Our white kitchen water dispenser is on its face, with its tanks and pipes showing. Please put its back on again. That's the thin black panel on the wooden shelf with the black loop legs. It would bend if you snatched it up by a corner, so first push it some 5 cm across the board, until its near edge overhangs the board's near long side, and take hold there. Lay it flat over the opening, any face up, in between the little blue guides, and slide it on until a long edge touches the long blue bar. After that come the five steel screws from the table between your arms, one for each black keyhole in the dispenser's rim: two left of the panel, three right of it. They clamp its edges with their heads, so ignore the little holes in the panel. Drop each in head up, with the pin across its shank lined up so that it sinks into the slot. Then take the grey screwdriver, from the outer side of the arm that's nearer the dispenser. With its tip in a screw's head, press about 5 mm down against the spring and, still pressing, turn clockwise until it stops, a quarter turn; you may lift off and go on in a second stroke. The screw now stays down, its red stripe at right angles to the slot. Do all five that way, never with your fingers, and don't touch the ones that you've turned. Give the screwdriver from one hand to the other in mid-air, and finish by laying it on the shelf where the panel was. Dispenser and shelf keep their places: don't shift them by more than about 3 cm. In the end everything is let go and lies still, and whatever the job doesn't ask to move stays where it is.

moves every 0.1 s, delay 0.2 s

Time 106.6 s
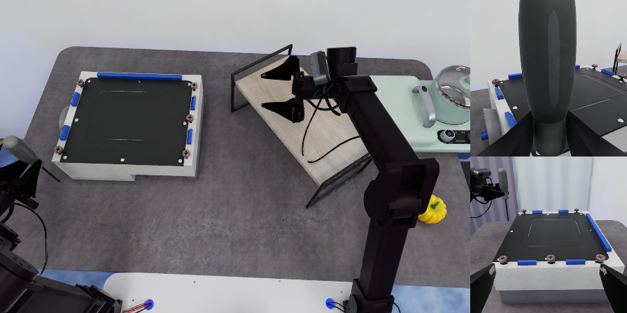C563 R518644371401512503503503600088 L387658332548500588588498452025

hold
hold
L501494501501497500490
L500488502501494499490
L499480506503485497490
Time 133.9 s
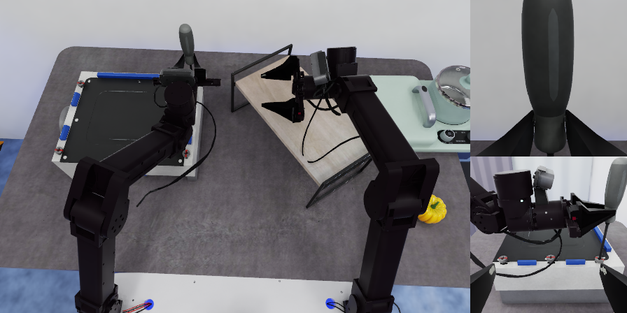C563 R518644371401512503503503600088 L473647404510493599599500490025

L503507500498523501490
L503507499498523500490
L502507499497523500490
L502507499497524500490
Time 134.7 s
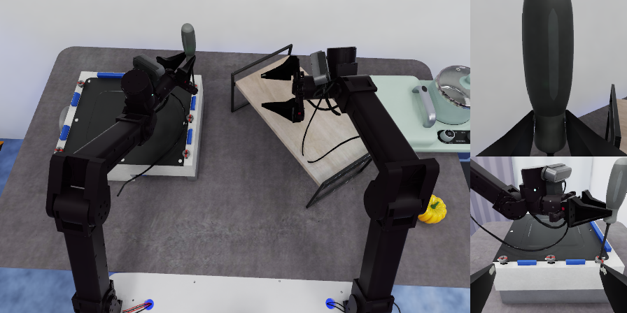C563 R518644371401512503503503600088 L475647403565493576576500435025

L501508499497523501490
L500509498497523500490
L500508498497522500490
L500508499497522500490
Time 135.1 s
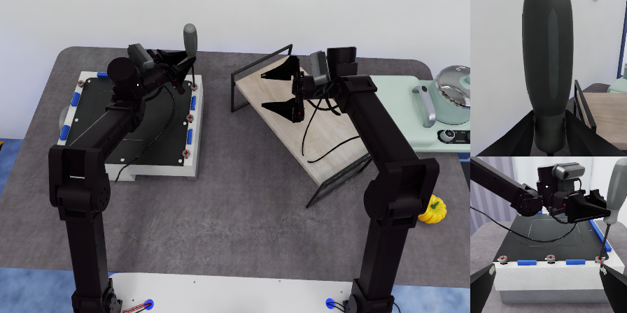C563 R518644371401512503503503600088 L476647403585493552553500415025

L499509500497514501490
L498508500497505500490
L498508501497501500490
L498508501
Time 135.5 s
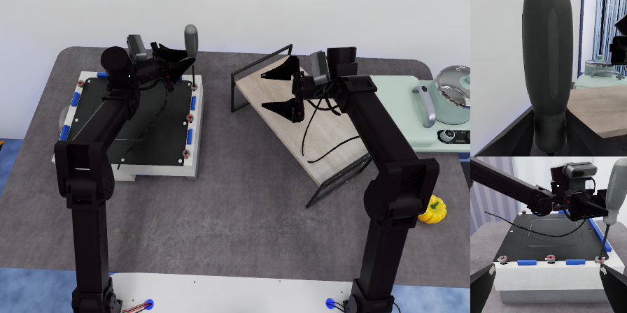C563 R518644371401512503503503600088 L476647402593493535536501407025

L500500500500500500490
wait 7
L500499500
L500498500
L500494500
L500491500
L500486500
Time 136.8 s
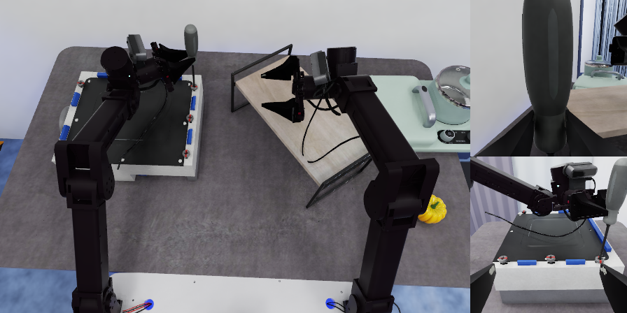C563 R518644371401512503503503600088 L476647403593493535536500407025

L500481499
L500476496502496499490
L500474494504493498490
L499471488506486497490
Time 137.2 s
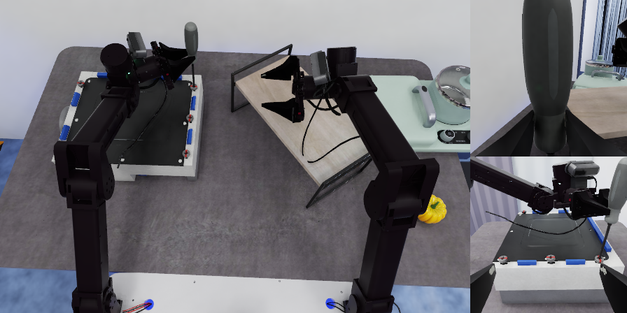C563 R518644371401512503503503600088 L476647403592495538538496408025

L499470486508479496490
L500470482510471495490
L498468482512464495490
L496467481512461495490
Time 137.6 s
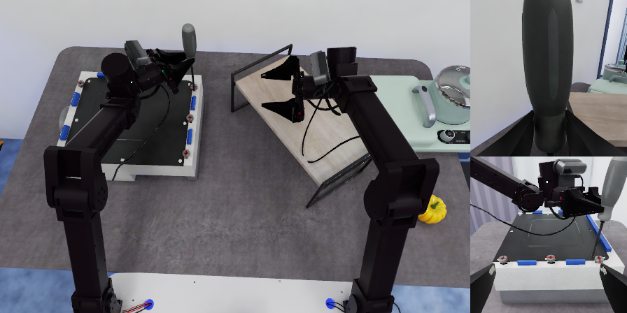C563 R518644371401512503503503600088 L476646398581494559558494419025

L493467480512459495490
L491469480510458496490
L490471479508459497490
L489472478506459497490
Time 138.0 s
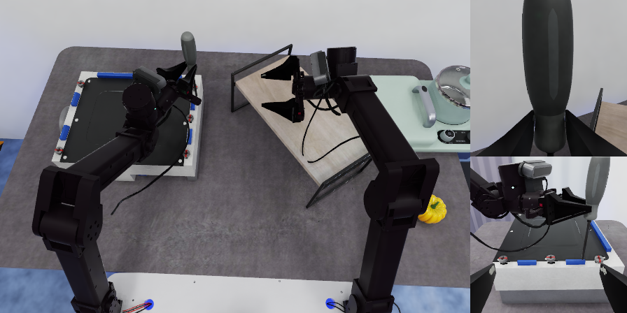C563 R518644371401512503503503600088 L476645391544492589590497456025

L488474477505459497490
L487479476503458498490
L487482475501458498490
L488485477501462497490
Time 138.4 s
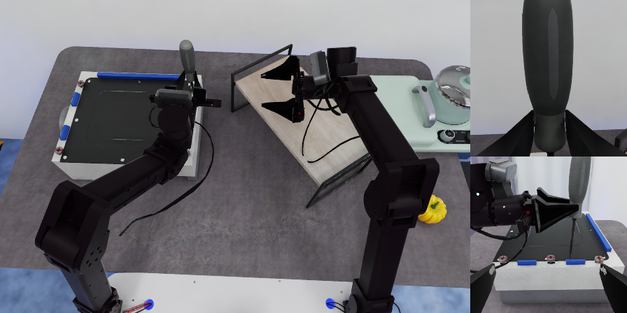C563 R518644371401512503503503600088 L474644383496493600600502504025

L489490479500467497490
L490492484501476497490
L493490488502484496490
L496487493504492496490
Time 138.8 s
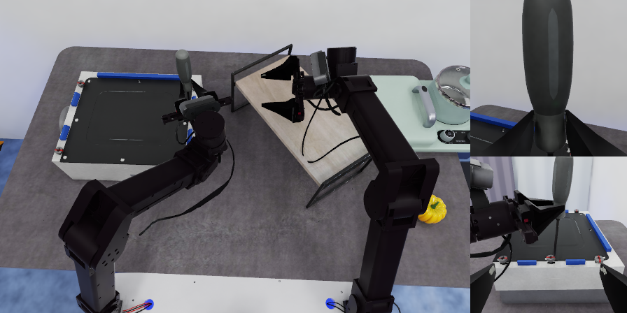C563 R518644371401512503503503600088 L472645377456496590590507544025

L498485496504496496490
L498485497505498496490
L498485497505498496490
L498485497505499495490
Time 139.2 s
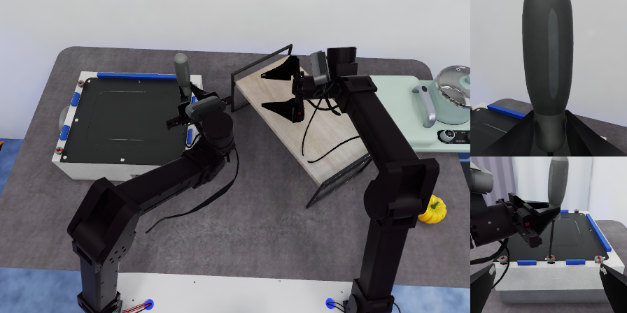C563 R518644371401512503503503600088 L471645376451496587587507549025

L498485497504499495490
L499487498504500496490
L500490498503500497490
L500494499
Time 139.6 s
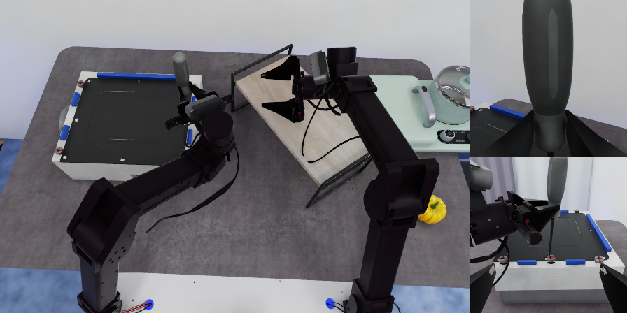C563 R518644371401512503503503600088 L470643375450495586586505551025

L500497500
hold
hold
hold
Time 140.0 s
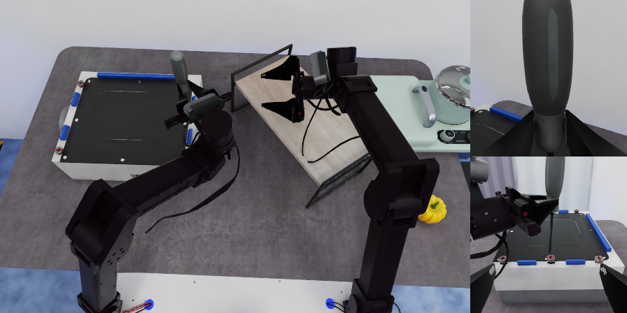C563 R518644371401512503503503600088 L471642375449495586586502551025

L501502500501500501490
L501503500502500501490
L501507500
L502513500501500502490
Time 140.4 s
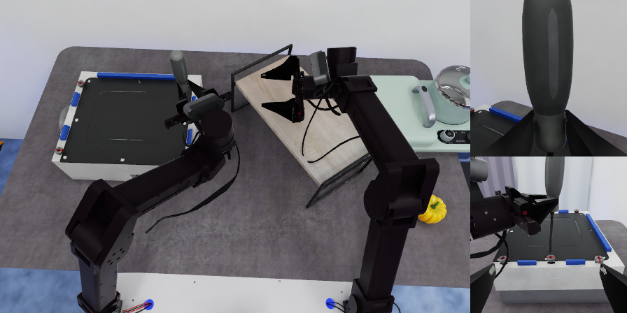C563 R518644371401512503503503600088 L470641375449493586586500551025

L502511500
L502510500
L501509500
L501512500
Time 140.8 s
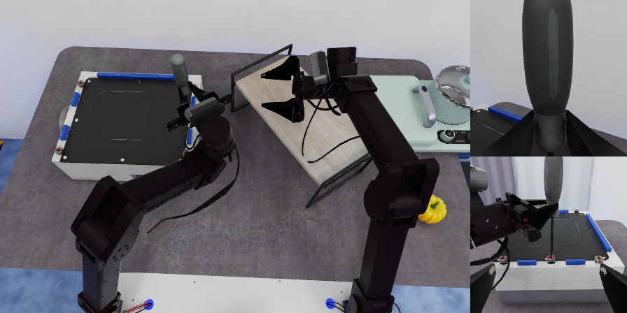C563 R518644371401512503503503600088 L471644375449491586586500551025

L501511500
L501510500
L501510500
L501509500
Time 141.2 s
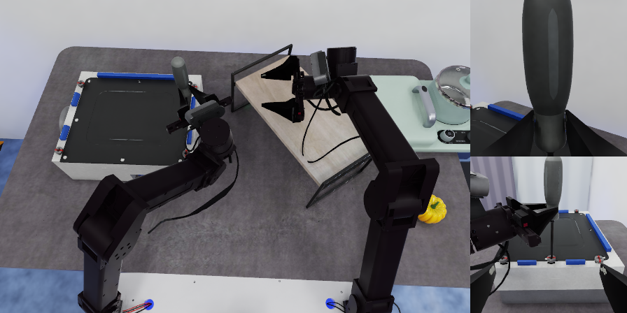C563 R518644371401512503503503600088 L471646375449491586586500551025

L502508501
L502508501498501502490
L502508501498501502490
L502508501498501502490
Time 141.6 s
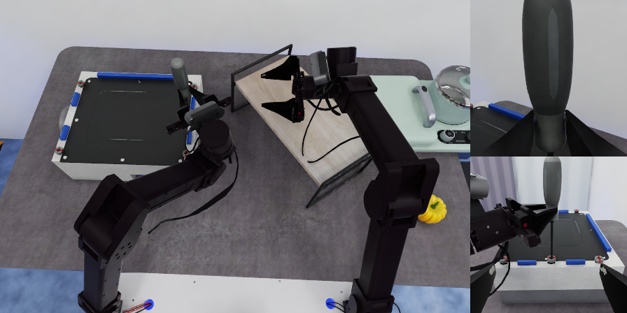C563 R518644371401512503503503600088 L470646374449491586586499551025

L502508501498501502490
L502507501498501502490
L502506501
L501504501
L501503500
L501502500
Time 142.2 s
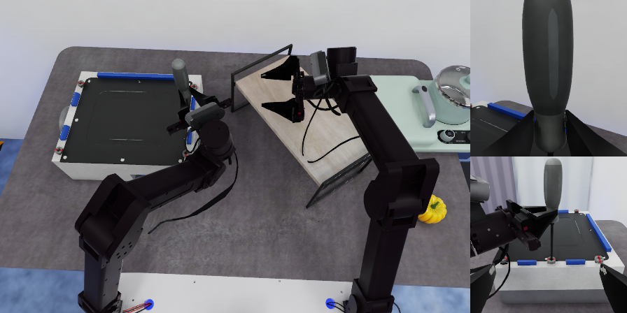C563 R518644371401512503503503600088 L471647375450491586586501551025

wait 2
L500502500
L500503500
L500503500
L500503500
L501503501499508500490
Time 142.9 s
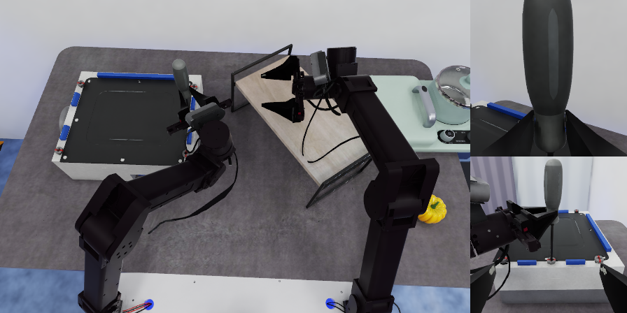C563 R518644371401512503503503600088 L471648375450491586586501550025

L501503501499517501490
L502503502499522500490
L502503502499522500490
L502503502499523500490
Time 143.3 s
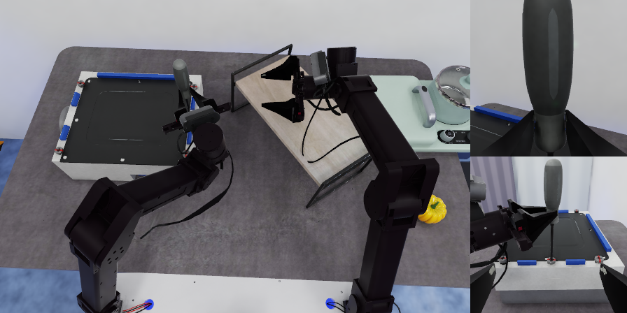C563 R518644371401512503503503600088 L471648375466491593594501535025

L502503502499523500490
L502503502499524500490
L503503502499524500490
L503503501499524500490
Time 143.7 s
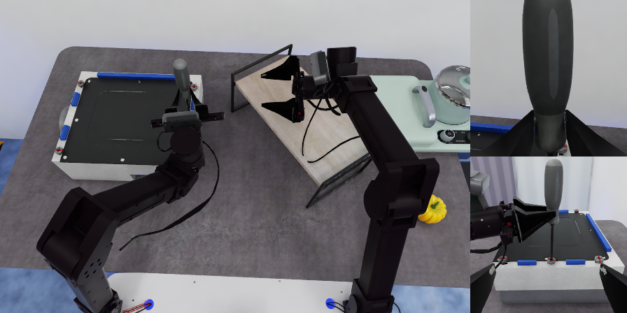C563 R518644371401512503503503600088 L472648375494491599600500506025

L503504500499523501490
L503503500499524501490
L503504500498524501490
L503504499498524500490
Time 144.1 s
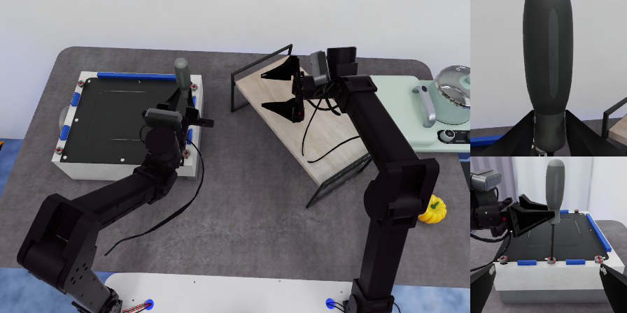C563 R518644371401512503503503600088 L472648375523490597597500477025

L502504499498523500490
L502504499498523501490
L503505499498524501490
L502505499498524501490
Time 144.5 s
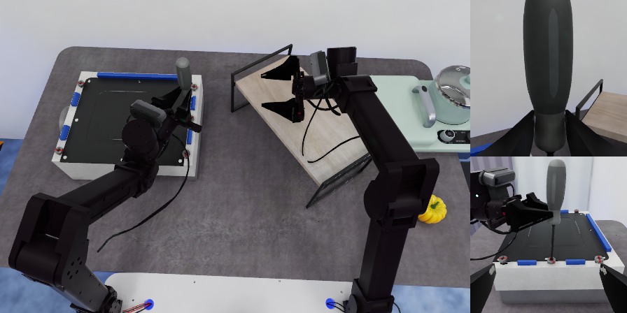C563 R518644371401512503503503600088 L473648375551490585586500449025

L502505498498523500490
L502505498498523500490
L501505498498523501490
L501505498498523501490
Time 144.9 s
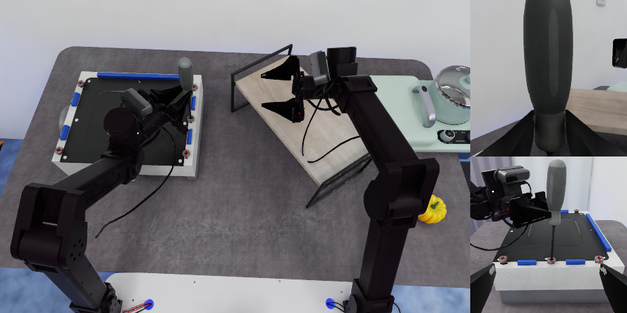C563 R518644371401512503503503600088 L474648375574490566566500425025

L501505498498523501490
L500505498498522500490
L500505498498522500490
L499505499498514500490
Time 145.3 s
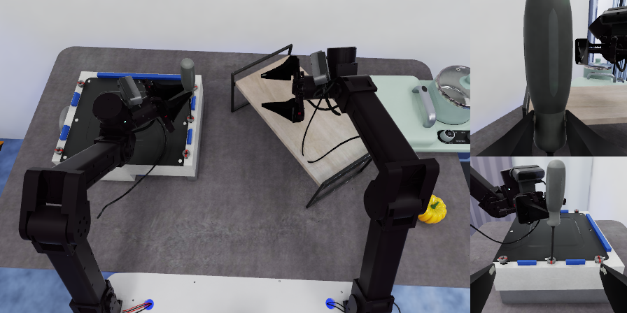C563 R518644371401512503503503600088 L475648375591491541541500409025

L498504499498506501490
L498504500
L498504500
L500500500500500500490
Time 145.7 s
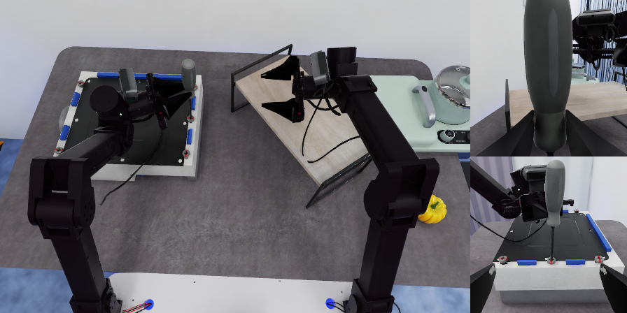C563 R518644371401512503503503600088 L475648374595490530530499405025

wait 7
L500499500
L500497500
L500494500
L500491500
L500486500
L500480499
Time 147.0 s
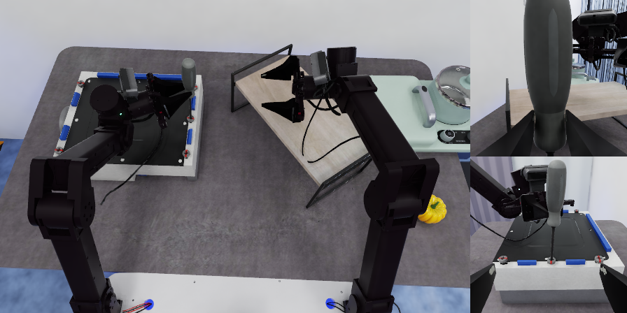C563 R518644371401512503503503600088 L475648375595491531531497405025

L499476495504495498490
L499473492507489496490
L499471488511479494490
L498471487514471492490
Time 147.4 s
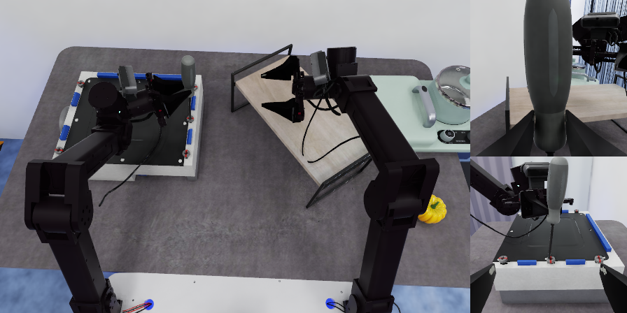C563 R518644371401512503503503600088 L475645373593491535534494406025

L495472485516464492490
L492473484516460492490
L490475483514458493490
L488475483512458493490
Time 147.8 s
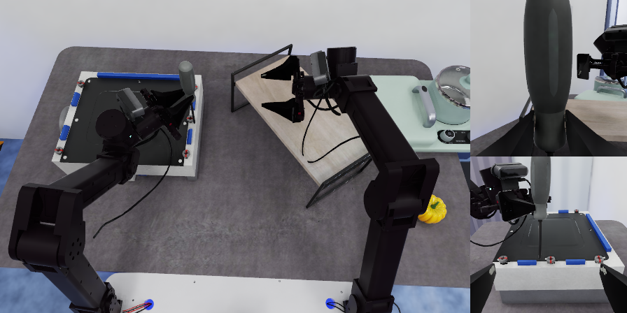C563 R518644371401512503503503600088 L476643367573482566567498426025

L486476483509459495490
L485477482507460495490
L485480481504461496490
L485483480501461496490
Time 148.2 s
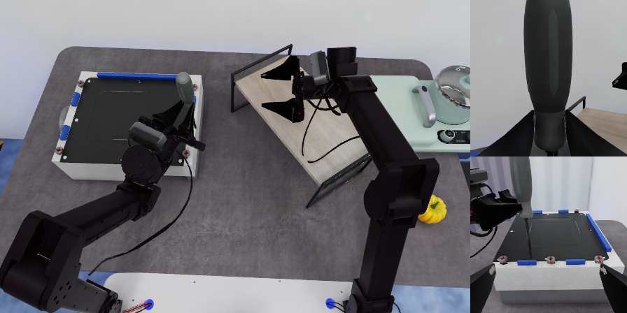C563 R518644371401512503503503600088 L475642360535477591593499464025

L484486479497460497490
L484489478494460497490
L485493479493464497490
L486498481492468498490
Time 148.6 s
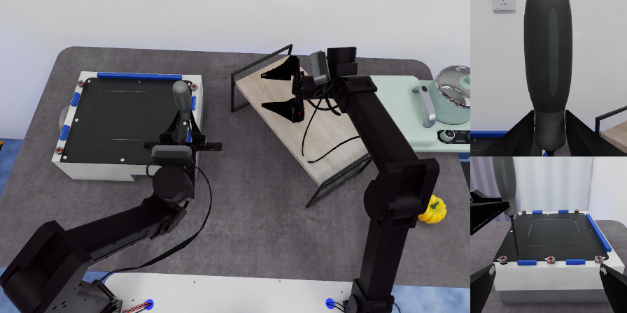C563 R518644371401512503503503600088 L473641353490483598599500510025

L488497486495477498490
L491497489497484497490
L494493494500491496490
L496490496502496496490
